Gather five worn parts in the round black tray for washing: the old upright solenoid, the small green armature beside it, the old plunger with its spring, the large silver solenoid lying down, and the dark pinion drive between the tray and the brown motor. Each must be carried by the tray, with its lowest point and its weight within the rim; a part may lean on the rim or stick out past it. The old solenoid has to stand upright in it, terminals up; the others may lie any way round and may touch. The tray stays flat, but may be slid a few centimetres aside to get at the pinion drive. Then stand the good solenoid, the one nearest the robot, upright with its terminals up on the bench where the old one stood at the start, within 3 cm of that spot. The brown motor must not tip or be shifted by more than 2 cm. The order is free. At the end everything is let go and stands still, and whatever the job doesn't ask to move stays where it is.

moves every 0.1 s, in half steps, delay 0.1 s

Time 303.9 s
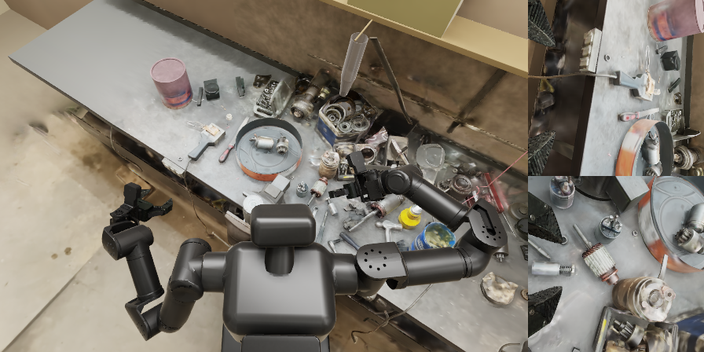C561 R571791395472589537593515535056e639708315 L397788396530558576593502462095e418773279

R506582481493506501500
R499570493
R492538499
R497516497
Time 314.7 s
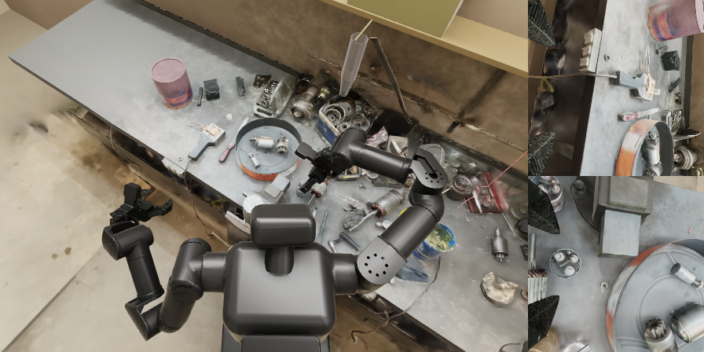C561 R539799411470594518551499586076e614708355 L397788396530558576593502462095e418773279

R493568495
R493556495
R496540498
R498534499
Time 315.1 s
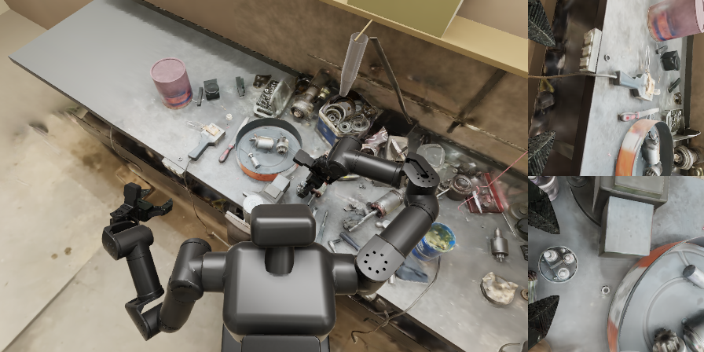C561 R538811411470594518550500586076e612713356 L397788396530558576593502462095e418773279

R498524499
R496520498
R498510499500500500460
R500504500500500500460
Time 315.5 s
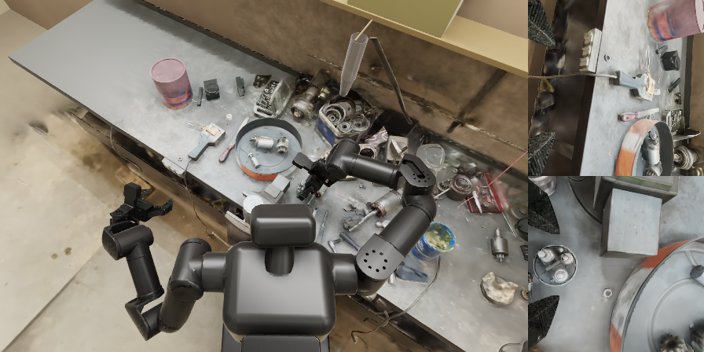C561 R538815411470594518550500586074e612715357 L397788396530558576593502462095e418773279

R500502500500500500460
R500502500500500500460
R500502500500500500460
R500502500498500499460
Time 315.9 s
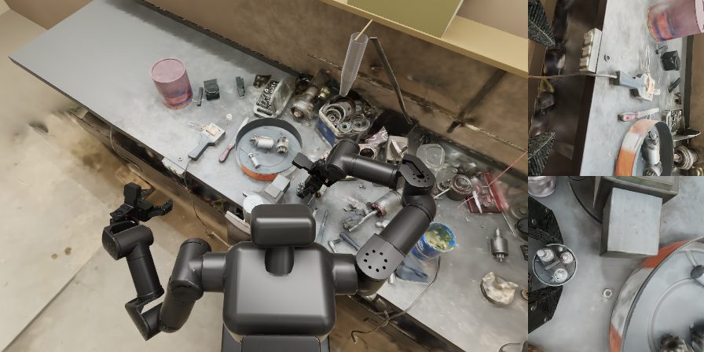C561 R538816411470594518550500586051e611715357 L397788396530558576593502462095e418773279

R500502500498500499460
R500490500
R501480498
R499462502
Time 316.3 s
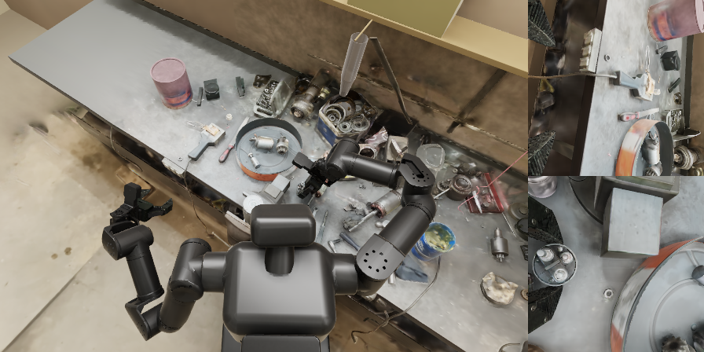C561 R538815411471594516550501586051e611715357 L397788396530558576593502462095e418773279

R497448507
R496444514
R495448511
R496464509
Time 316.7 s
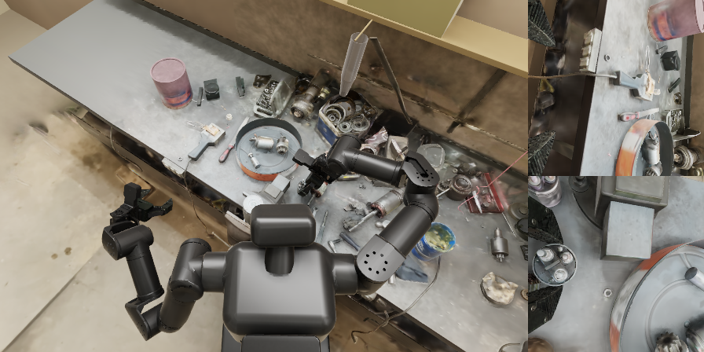C561 R538808410471594516550501586051e612712357 L397788396530558576593502462095e418773279

R496480509
R500490506
R498492506
R498492506
R498494506
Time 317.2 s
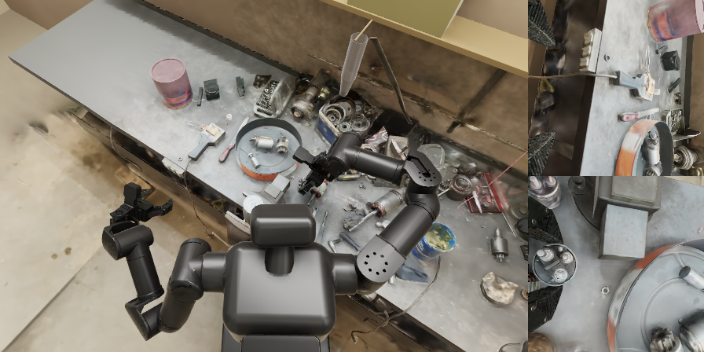C561 R538805411471594516550501586051e612710356 L397788396530558576593502462095e418773279

R498496504
hold
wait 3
R500476500
R499454502
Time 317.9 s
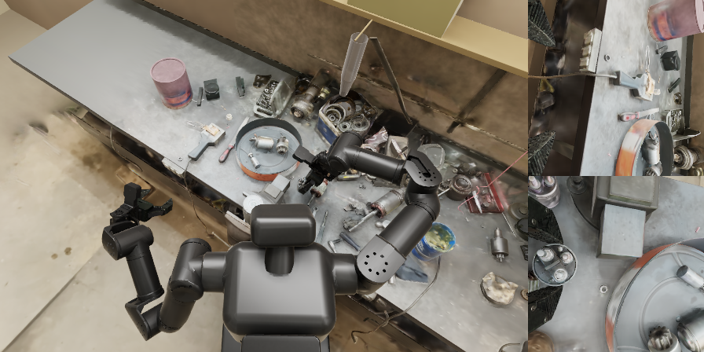C561 R538804411471594516550500586051e612709357 L397788396530558576593502462095e418773279

R488432528502502501490
R479426550502504501490
R461442588504508502490
R450460609502510501490
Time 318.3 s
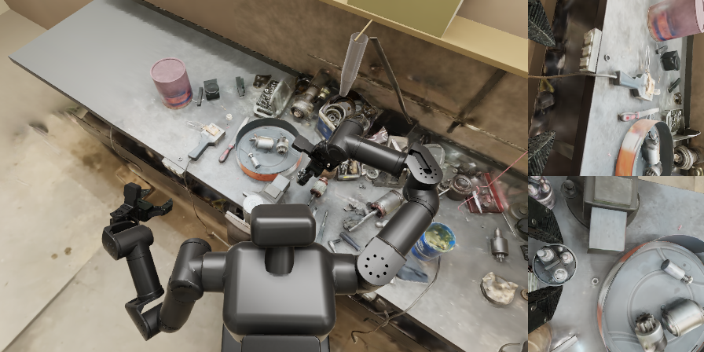C561 R535792417471594517552501585051e608705359 L397788396530558576593502462095e418773279

R446482618501510498490
R445492618501510498490
R454526596501508498490
R463552573501508498490
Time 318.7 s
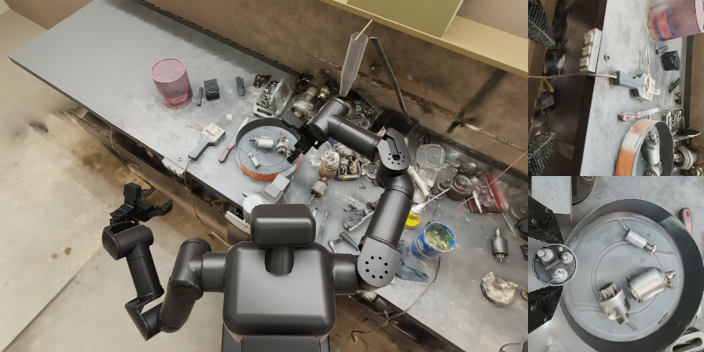C561 R526789441472594520558500581051e589703369 L397788396530558576593502462095e418773279

R481582535
R489596515
R498588499
R500574494
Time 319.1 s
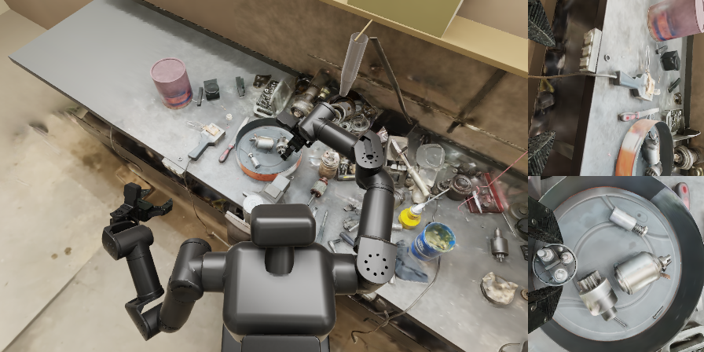C561 R522802449472594522560499580051e577710372 L397788396530558576593502462095e418773279

R500554496
R500544496
R502532496
R502526496
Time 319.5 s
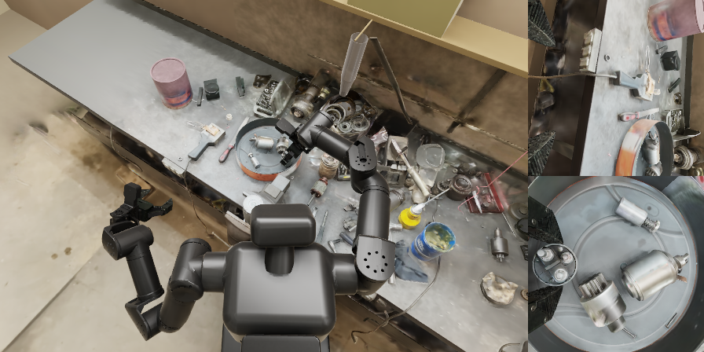C561 R522812449473594521561500580051e575715372 L397788396530558576593502462095e418773279

R501516498500500500514
R499508497500500500512
R501504498500500500510
R504506495498500499505
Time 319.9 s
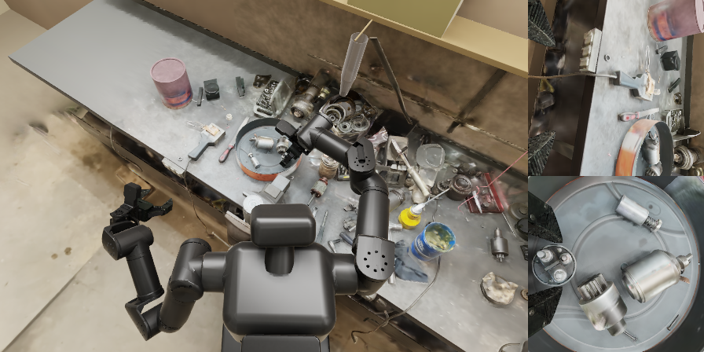C561 R521814449472594522560500580059e574717372 L397788396530558576593502462095e418773279

R504506495
R506506496
R503506497
R503504497
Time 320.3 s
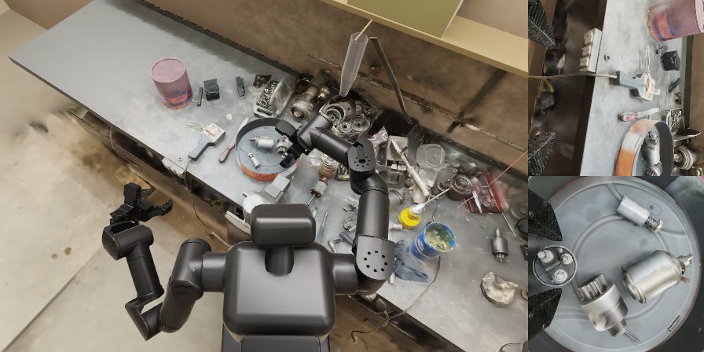C561 R521814449472594521560500580061e574717372 L397788396530558576593502462095e418773279

R502504496
R499504497
hold
hold
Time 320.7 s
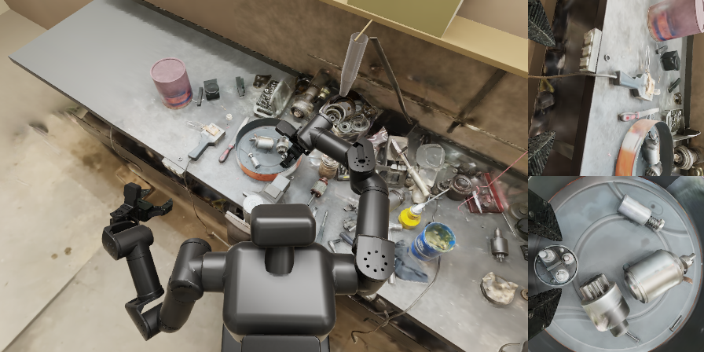C561 R522814449472594521561500580061e574717372 L397788396530558576593502462095e418773279

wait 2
R503480499
R505460498
R514434497502492501500
R526424494503484499500
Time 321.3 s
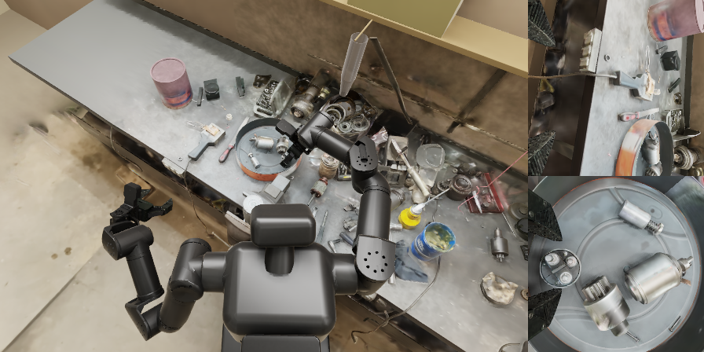C561 R522810447472594520559501580061e577714372 L397788396530558576593502462095e418773279

R554430484503464497519
R574440474502446496519
R594456466502436494515
R598464463502432494507
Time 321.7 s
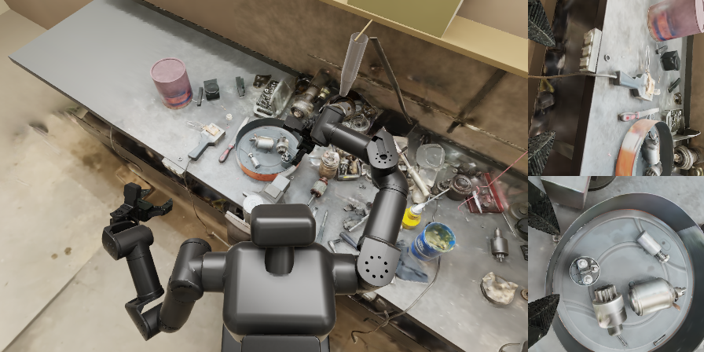C561 R531798442468594511531500595076e589704369 L397788396530558576593502462095e418773279

R590470455502432494500
R581468456502432494500
R566468450502430494500
R558470448502432494500
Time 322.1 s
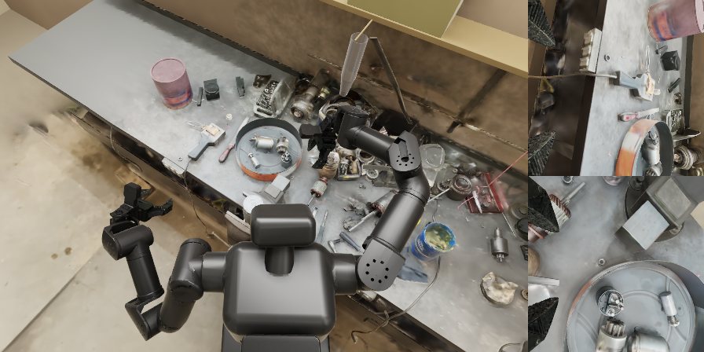C561 R547792432470595495479498598080e602699363 L397788396530558576593502462095e418773279

R545470443502432496500
R536468444502432496500
R528488449502440496500
R522506457502448496500
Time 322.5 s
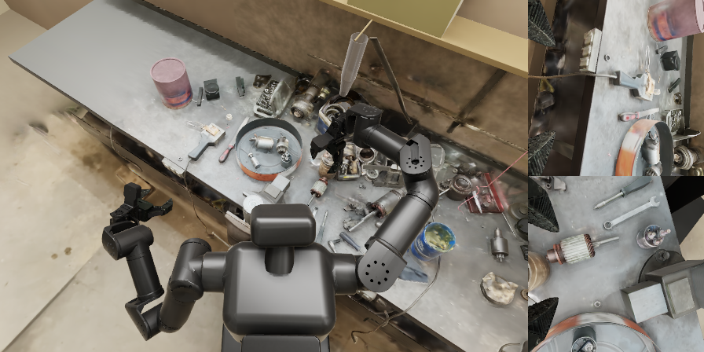C561 R555787420479596483434499575080e606698360 L397788396530558576593502462095e418773279

R515548465501464498500
R507578477501480498500
R501582481498490499500
R498570490
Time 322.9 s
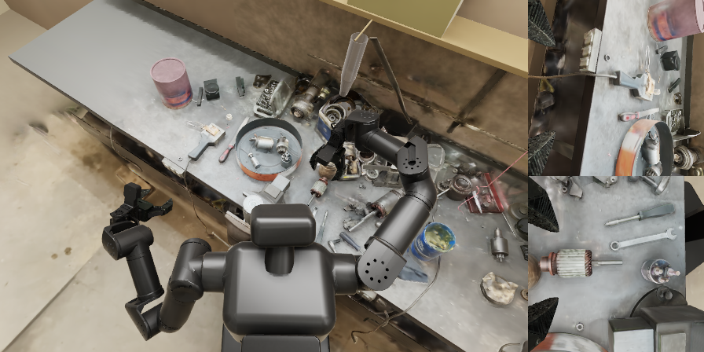C561 R557796414485597480418499558080e606701361 L397788396530558576593502462095e418773279

R499538497
R500514496
hold
hold
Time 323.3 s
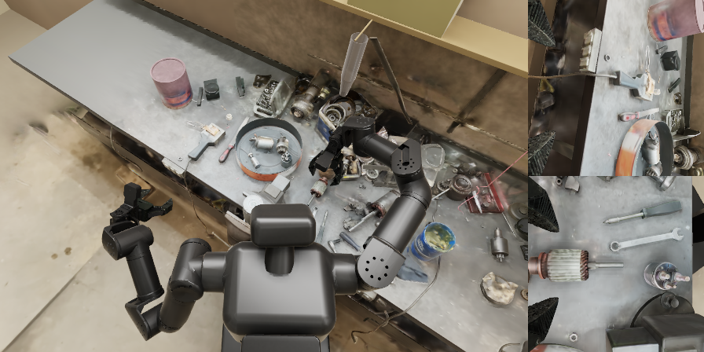C561 R557803413485597479418500557080e604705362 L397788396530558576593502462095e418773279

R497522501
R496546500
R496560494
R497560492
R497548492
